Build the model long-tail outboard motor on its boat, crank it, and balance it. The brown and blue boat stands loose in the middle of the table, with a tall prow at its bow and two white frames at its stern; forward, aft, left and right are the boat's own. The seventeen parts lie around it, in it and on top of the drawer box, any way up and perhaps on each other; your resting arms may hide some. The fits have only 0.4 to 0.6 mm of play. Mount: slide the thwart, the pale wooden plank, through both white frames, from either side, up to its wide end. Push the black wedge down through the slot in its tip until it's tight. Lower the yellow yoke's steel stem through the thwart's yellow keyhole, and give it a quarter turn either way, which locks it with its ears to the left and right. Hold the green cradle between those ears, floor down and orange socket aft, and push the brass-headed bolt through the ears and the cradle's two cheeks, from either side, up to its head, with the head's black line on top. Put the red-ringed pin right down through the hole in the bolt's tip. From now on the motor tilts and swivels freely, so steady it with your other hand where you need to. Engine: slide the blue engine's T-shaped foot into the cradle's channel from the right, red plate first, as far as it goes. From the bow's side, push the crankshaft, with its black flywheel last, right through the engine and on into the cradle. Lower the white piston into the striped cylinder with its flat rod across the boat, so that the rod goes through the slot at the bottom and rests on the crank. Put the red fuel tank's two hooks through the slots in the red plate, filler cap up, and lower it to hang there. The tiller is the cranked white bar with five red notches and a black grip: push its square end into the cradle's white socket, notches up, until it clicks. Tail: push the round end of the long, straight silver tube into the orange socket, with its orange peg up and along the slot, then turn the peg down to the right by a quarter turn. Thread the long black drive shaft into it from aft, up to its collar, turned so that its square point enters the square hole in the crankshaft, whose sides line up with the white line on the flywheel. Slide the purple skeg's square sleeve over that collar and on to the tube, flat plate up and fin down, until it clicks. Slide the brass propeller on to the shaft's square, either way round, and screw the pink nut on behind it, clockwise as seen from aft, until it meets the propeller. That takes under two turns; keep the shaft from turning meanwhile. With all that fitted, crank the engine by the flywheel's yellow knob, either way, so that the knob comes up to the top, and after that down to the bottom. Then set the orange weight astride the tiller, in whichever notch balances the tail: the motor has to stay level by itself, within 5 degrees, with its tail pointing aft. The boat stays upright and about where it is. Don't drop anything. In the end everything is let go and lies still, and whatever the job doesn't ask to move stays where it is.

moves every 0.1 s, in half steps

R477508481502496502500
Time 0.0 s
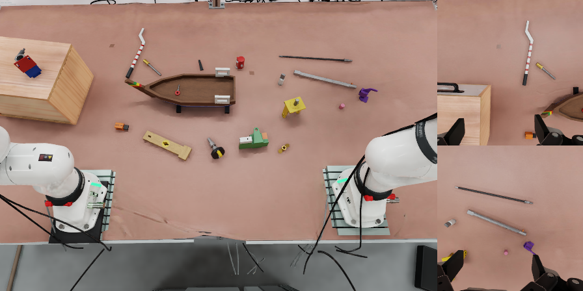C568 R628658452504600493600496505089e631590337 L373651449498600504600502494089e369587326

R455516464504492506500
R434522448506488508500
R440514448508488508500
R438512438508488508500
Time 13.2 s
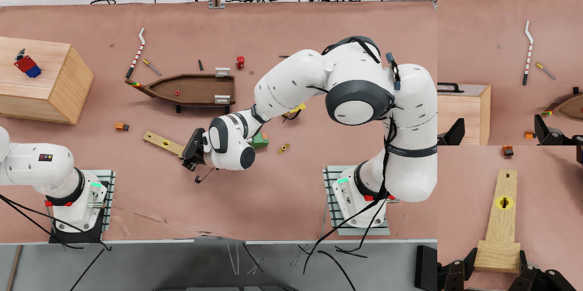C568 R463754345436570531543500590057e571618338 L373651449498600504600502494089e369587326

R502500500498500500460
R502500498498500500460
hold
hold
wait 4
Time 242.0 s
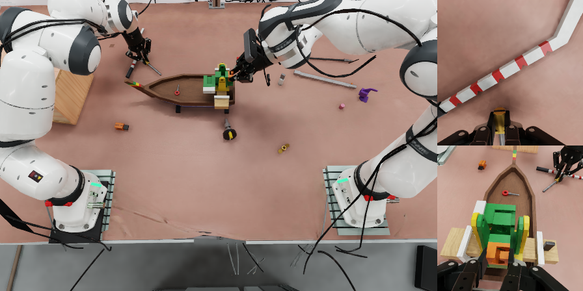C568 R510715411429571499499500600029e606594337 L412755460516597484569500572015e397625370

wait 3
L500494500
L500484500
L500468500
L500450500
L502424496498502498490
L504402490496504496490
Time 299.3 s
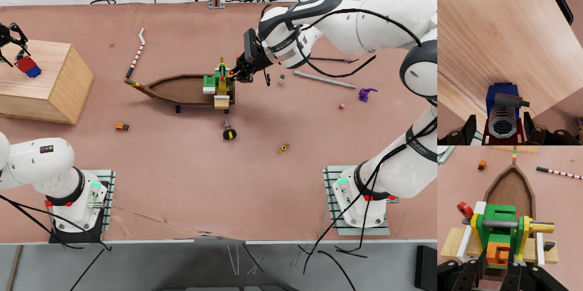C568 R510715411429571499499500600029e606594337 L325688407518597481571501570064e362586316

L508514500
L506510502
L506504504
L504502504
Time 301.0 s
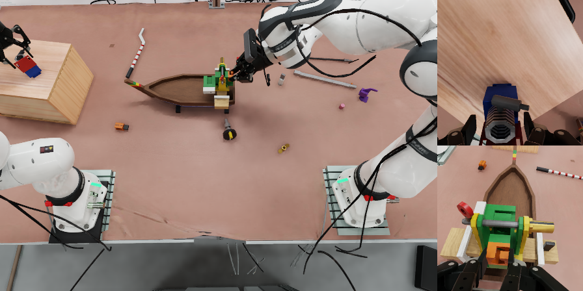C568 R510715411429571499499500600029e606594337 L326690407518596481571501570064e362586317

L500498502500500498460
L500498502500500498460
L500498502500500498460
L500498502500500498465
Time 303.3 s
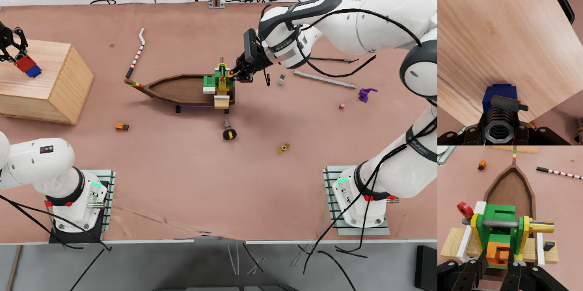C568 R510715411429571499499500600029e606594337 L326690407518596481571501570035e361586317

L500480498
L500464498
L500450498
L504428500
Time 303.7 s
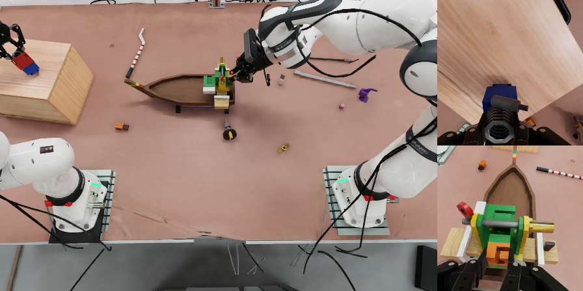C568 R510715411429571499499500600029e606594337 L326685407519596480571501570035e362586317

L510410502506500504490
L536420509508508506490
L562436514512514508490
L583454517512518510490
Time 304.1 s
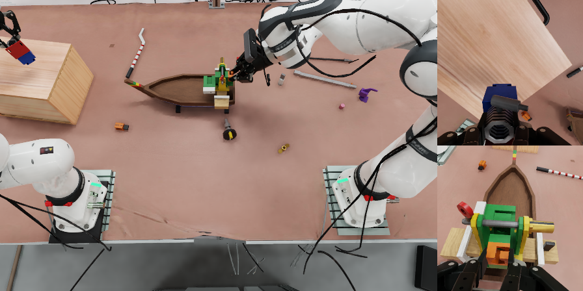C568 R510715411429571499499500600029e606594337 L331675410517597483575499567035e363585314

L566474510508514510490
L568492506506514508490
L568504502506514508490
L578510505506516508490
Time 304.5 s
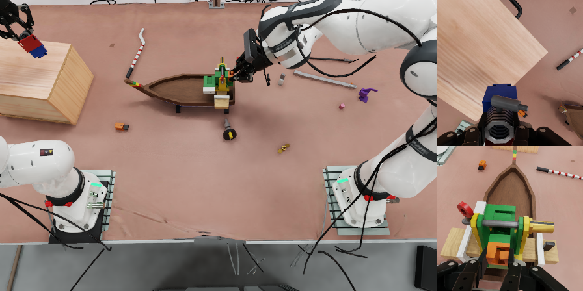C568 R510715411429571499499500600029e606594337 L342672414514598483580499560035e365585312

L564510502508512508490
L568512502508512508490
L572514503510512506490
L580516505510514506490
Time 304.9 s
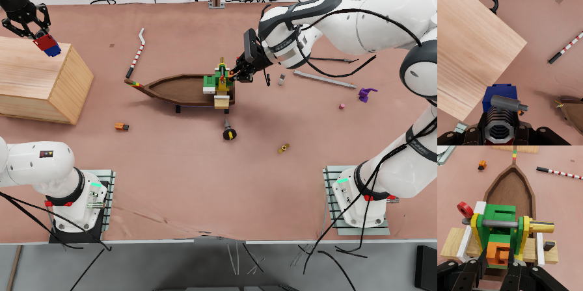C568 R510715411429571499499500600029e606594337 L354673416511598483585500553035e366585312

L566514502508510506490
L570516502508508504490
L574518505508508504490
L582520507508510502490
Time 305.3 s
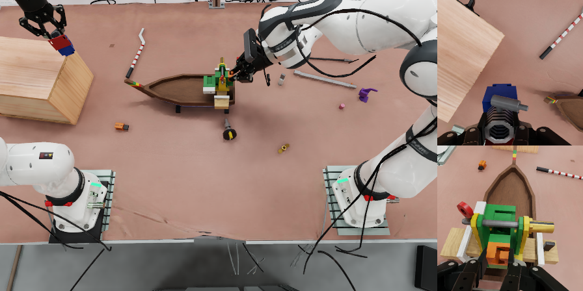C568 R510715411429571499499500600029e606594337 L365675418508598484588501547035e368585312

L568518504508508502490
L572520507506508500490
L576524509506508500490
L586528513506508500490
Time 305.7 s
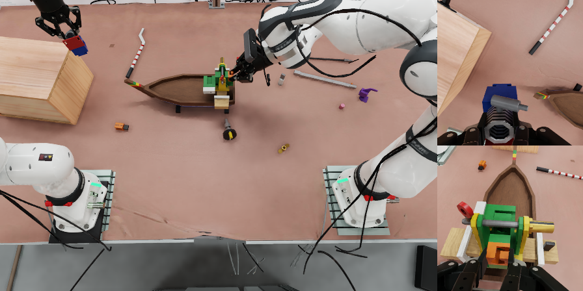C568 R510715411429571499499500600029e606594337 L376676419506599485591501541035e369585312

L572526513504506500490
L576528515504506498490
L577530517504506498490
L587530521504508498490
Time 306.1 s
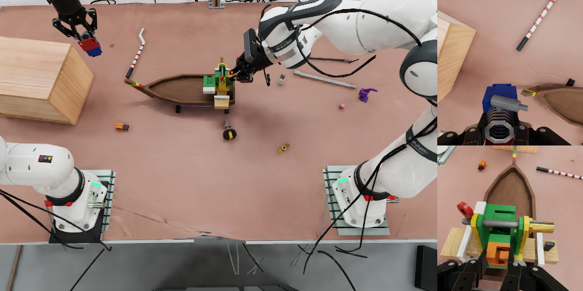C568 R510715411429571499499500600029e606594337 L387679420505599485593500536035e371585314

L571526519
L575526521502506498490
L579524525502506498490
L589524527502506498490
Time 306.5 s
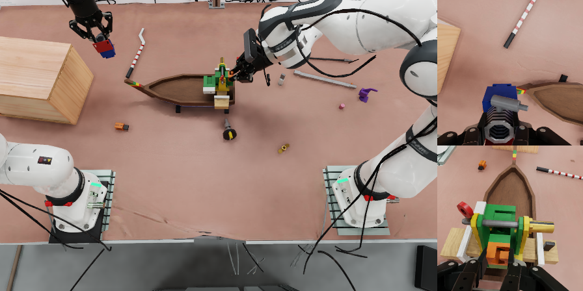C568 R510715411429571499499500600029e606594337 L398682421505599485595500531035e372586317

L575520525
L579522525500506498490
L581524525500506496490
L591526527500508496490
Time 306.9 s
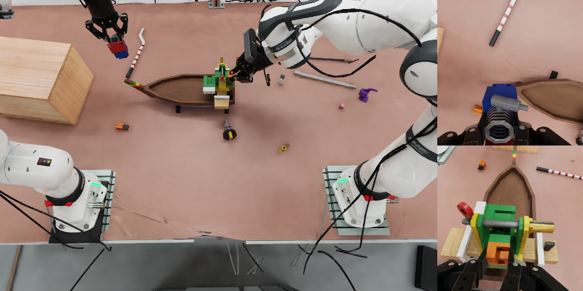C568 R510715411429571499499500600029e606594337 L409685423504599484596501527035e374587323

L575522525502506496490
L579522525500506498490
L583524523500506498490
L591524525500508498490
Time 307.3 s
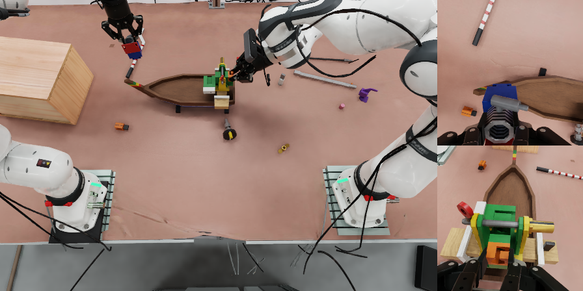C568 R510715411429571499499500600029e606594337 L421688424504598483598500522035e376588328

L575522523
L577524523500506498490
L579524525500506498490
L587526525500508498490
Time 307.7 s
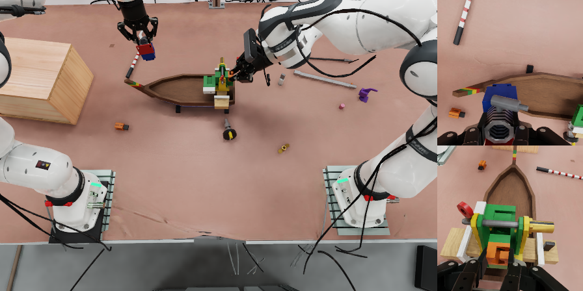C568 R510715411429571499499500600029e606594337 L431690425504598481598499518035e379590334

L571522523502506500490
L575524523502508500490
L577524523500508502490
L585524523500510502490
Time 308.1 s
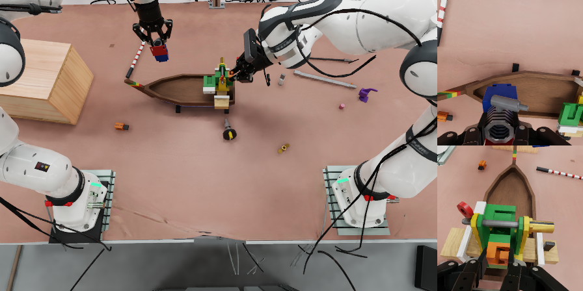C568 R510715411429571499499500600029e606594337 L445694426505598480599498513035e383594340

L569520522500508502490
L571522521500508502490
L573522519498508502490
L583522517498510502490
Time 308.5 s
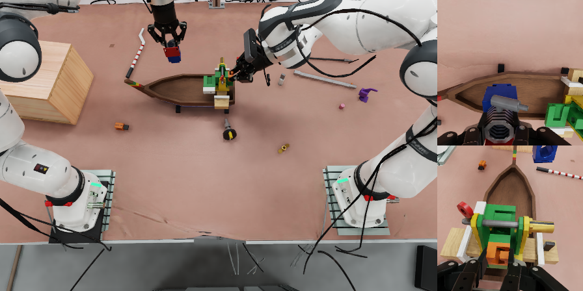C568 R510715411429571499499500600029e606594337 L456697427504598478600497507035e388599347

L567518516498508502490
L573520517498508502490
L575522517498508500490
L573520517498506500490
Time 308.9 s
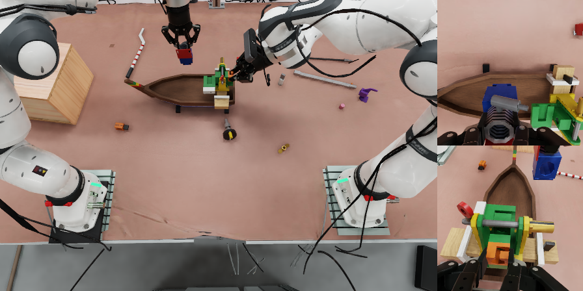C568 R510715411429571499499500600029e606594337 L466699428503597477600497503035e392603352

L576520515498504500490
L578518515498504502490
L576518513498502502490
L574516513498500502490
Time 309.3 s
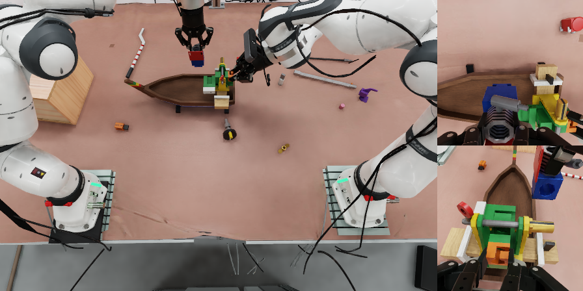C568 R510715411429571499499500600029e606594337 L478702427502597474600497500035e399611357

L552512514
L544512512
L538512511498498500490
L536510507e515536523
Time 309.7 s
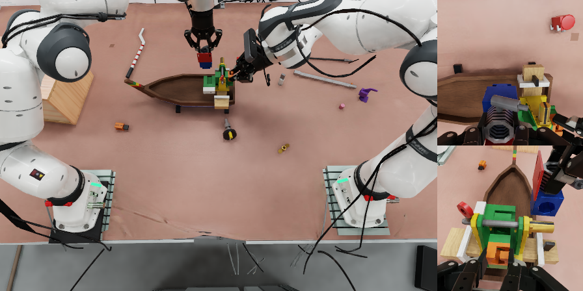C568 R510715411429571499499500600029e606594337 L485704427502596473600497499035e403616360

L526506507
L518508503
L508508496
L502508494
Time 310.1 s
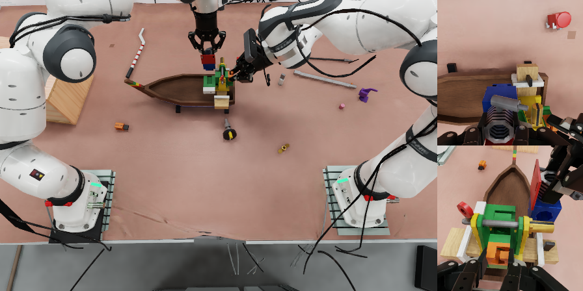C568 R510715411429571499499500600029e606594337 L488706426502596472600497499035e405619361

L502508490
L500510486
L499514484
L498512486
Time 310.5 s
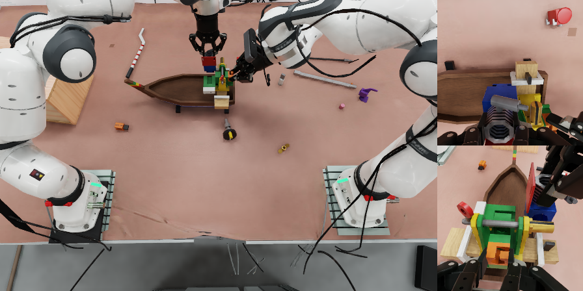C568 R510715411429571499499500600029e606594337 L489707425502596471600498499035e405619361

L496508490
L496504494
L494500496
L494498498
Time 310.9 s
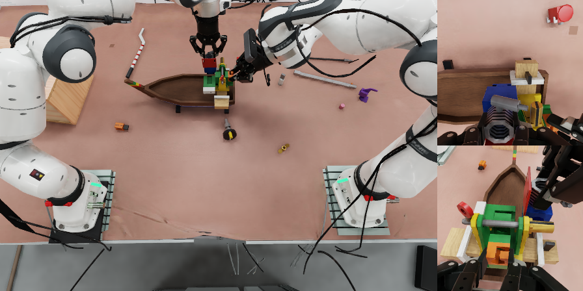C568 R510715411429571499499500600029e606594337 L489708424502596471600498499035e405619361

L494498498
L494496498
L492496496
L488496494
